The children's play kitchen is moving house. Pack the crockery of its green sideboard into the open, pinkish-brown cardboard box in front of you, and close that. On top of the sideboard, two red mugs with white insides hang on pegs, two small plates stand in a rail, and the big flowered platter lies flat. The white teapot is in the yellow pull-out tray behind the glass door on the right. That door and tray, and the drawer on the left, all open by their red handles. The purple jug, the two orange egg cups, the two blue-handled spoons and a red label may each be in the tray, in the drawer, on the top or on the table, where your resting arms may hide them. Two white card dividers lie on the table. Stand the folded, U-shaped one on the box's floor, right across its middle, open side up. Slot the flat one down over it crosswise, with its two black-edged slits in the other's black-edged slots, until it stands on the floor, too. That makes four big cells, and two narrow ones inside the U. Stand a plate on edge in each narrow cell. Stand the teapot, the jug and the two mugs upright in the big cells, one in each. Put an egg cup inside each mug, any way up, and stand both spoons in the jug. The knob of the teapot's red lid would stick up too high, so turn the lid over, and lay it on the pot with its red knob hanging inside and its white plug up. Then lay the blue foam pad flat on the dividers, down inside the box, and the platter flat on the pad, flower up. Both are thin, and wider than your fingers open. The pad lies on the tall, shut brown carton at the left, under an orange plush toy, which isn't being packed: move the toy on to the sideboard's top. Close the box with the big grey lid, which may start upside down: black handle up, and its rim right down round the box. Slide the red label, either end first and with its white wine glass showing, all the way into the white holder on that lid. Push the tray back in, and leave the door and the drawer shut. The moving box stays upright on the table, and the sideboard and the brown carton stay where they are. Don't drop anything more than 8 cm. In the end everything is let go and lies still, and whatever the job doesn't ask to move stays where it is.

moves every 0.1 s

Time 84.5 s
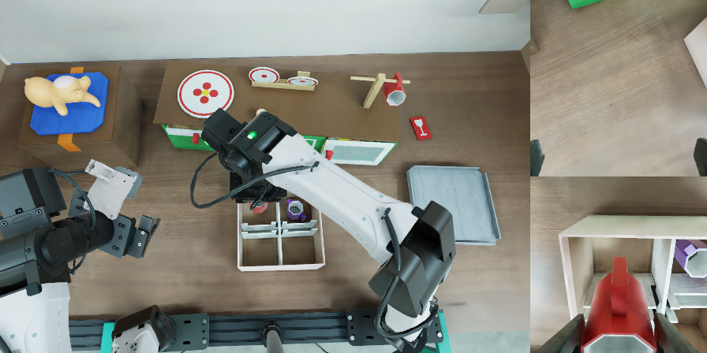C569 R500660302499600500600501501038 L444642288520587544592499462092

R508533496496499498500
R506536493496498498500
R504536493497498499500
R505527492497498498500
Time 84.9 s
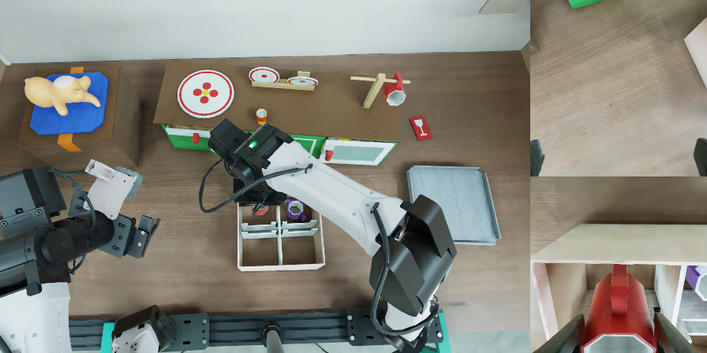C569 R501669302499600500600501501038 L444642288520587544592499462092

R506526492496498498500
R504527494497498498500
R504529493496498498500
R505524492496498497500
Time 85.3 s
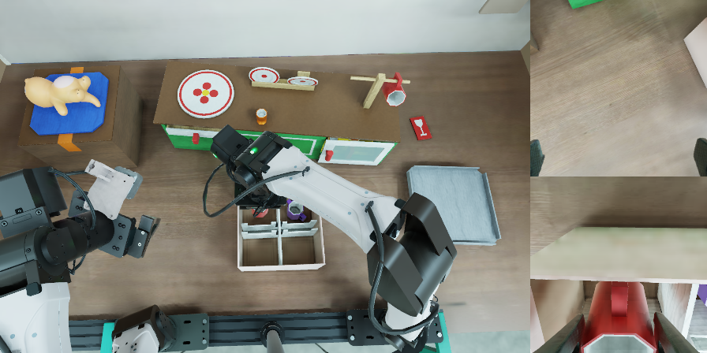C569 R500673302498600501600502502038 L444642288520587544592499462092

R505524493496498497500
R504525493496499497500
R504526493495499497500
R505527493495499496500
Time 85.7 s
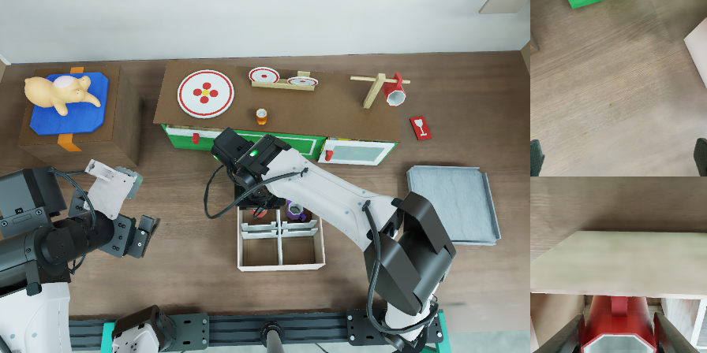C569 R500676303497600502600503502038 L444642288520587544592499462092

R505528493495499496500
R505527492495499496500
R505526492495499496500
R506523492495499496500
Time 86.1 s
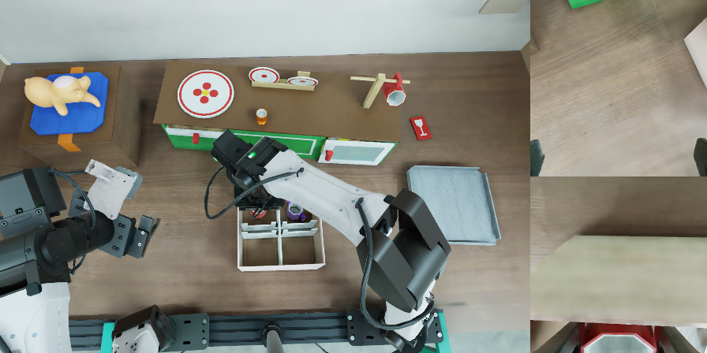C569 R500679303497600501600503502038 L444642288520587544592499462092

R506521492495499496500
R506519491495499496500
R506518492495499497500
R506518492496499497500
R506518491496499497500
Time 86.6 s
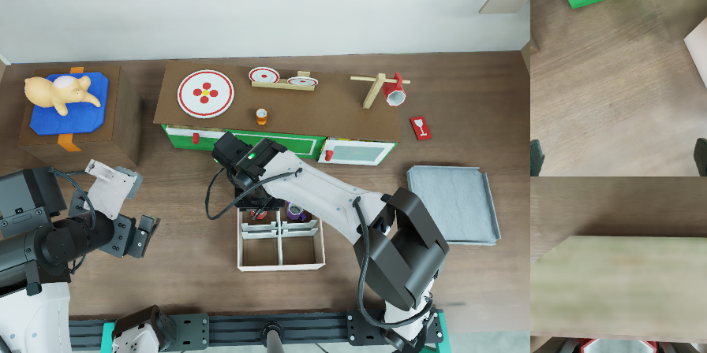C569 R500681302498600500600502502038 L444642288520587544592499462092

R505515492496499497500
R502508496497499498500
R500503498
hold
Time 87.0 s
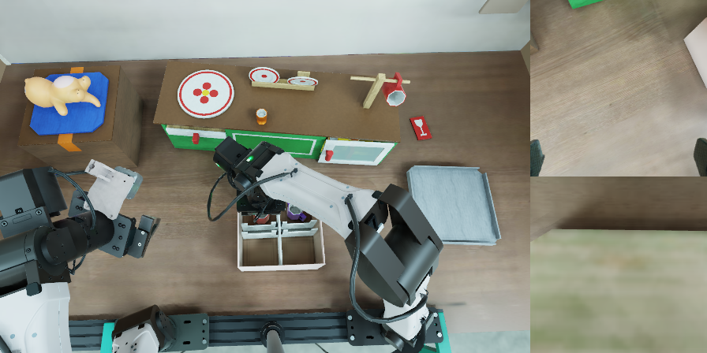C569 R501684301500600497600500502038 L444642288520587544592499462092

hold
hold
R500499500501500500514
R499499500501500500507
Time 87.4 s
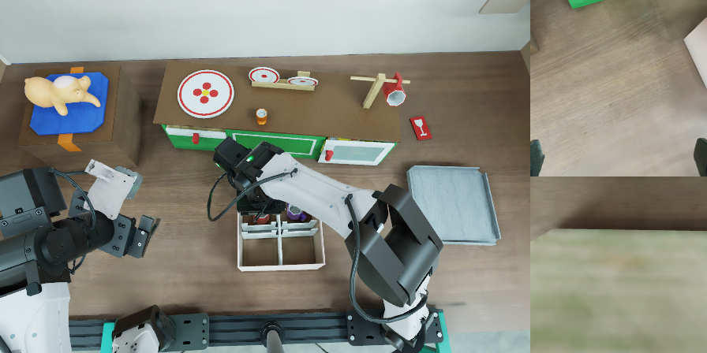C569 R501684301500600497600500502045 L444642288520587544592499462092

hold
hold
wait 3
R500488501502500503500
R499477502505500505500
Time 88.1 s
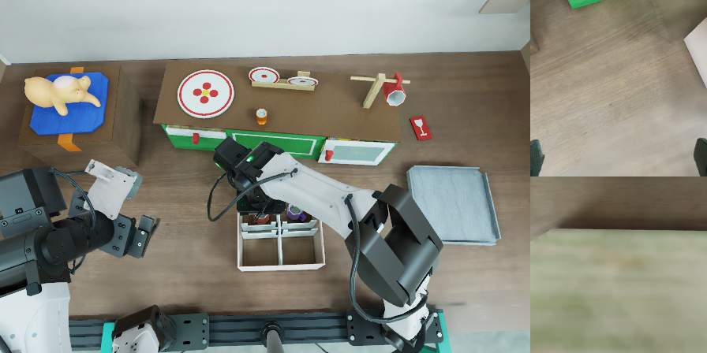C569 R501684301500600497600500502045 L444642288520587544592499462092

R499463501505500505500
R497450502505500506500
R496444504504500505500
R492441508505500506500
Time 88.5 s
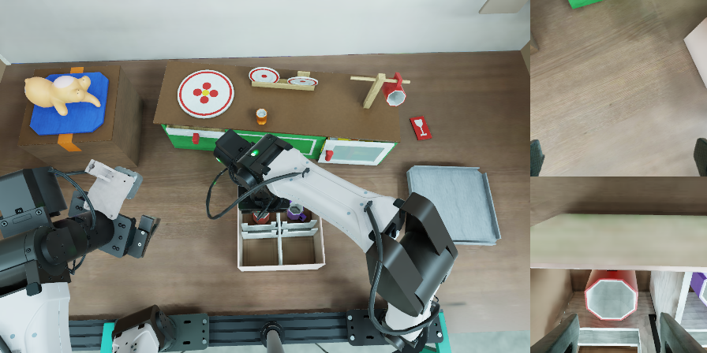C569 R503673300500600497600500502045 L444642288520587544592499462092

R509445511505500506495
R526450514505500506495
R538463516507500505490
R540474518509499504490
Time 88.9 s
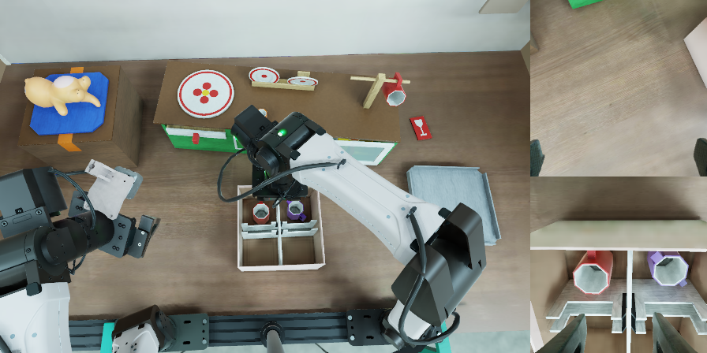C569 R511661303497600500600503500034 L444642288520587544592499462092

R542487512508498502491
R533493509507497500495
R535495510510497499492
R537496512514498499494
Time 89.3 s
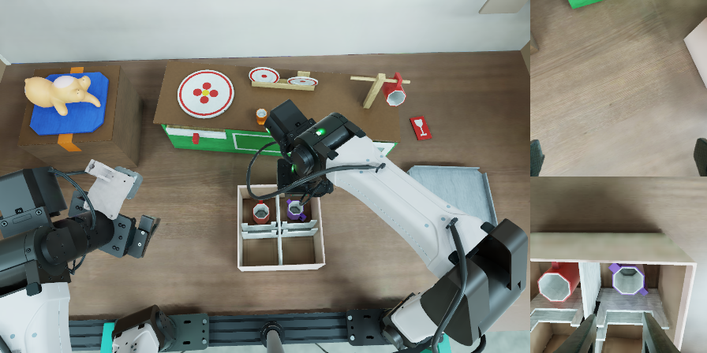C569 R522661306495600506600505500023 L444642288520587544592499462092

R545496513516499498500
R536494511513499497500
R536496511513499497495
R538500513514499497495
